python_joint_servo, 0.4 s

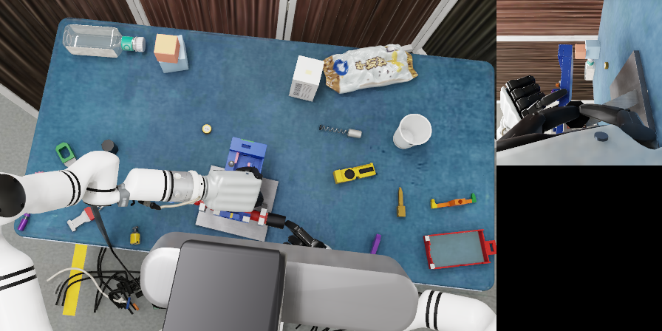R joints 41 -74 24 -123 -148 -32 -133, 303 -89 98, 75 66 0, 0 0 -100, 0, tips -10 87 124, -7 113 129, -15 88 81, -33 87 76, -52 92 73. L joints -75 -70 1 -89 119 40 14, 357 22 130, 34 -2 -94, -10 -100 -1, 78, tips -8 53 139, -8 147 147, 6 89 89, 23 90 84, 42 97 82. Camera 197 -20 1105, 21 3 -98, 13 -99 0
right.servo_j([0.709, -1.293, 0.413, -2.141, -2.580, -0.559, -2.329])
right.gripper.move(0.000)
right.move_thumb(-0.010, 0.087, 0.124)
right.move_index(-0.007, 0.113, 0.129)
right.move_middle(-0.015, 0.088, 0.081)
right.move_ring(-0.033, 0.087, 0.076)
right.move_little(-0.052, 0.092, 0.073)
left.servo_j([-1.309, -1.225, 0.024, -1.557, 2.072, 0.706, 0.250])
left.gripper.move(0.078)
left.move_thumb(-0.008, 0.053, 0.139)
left.move_index(-0.008, 0.147, 0.147)
left.move_middle(0.006, 0.089, 0.089)
left.move_ring(0.023, 0.090, 0.084)
left.move_little(0.042, 0.097, 0.082)

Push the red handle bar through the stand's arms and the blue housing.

right.servo_j([0.718, -1.305, 0.419, -2.141, -2.582, -0.566, -2.322])
left.servo_j([-1.292, -1.235, 0.027, -1.533, 2.090, 0.742, 0.239])
left.gripper.move(0.033)
left.move_thumb(-0.008, 0.052, 0.139)
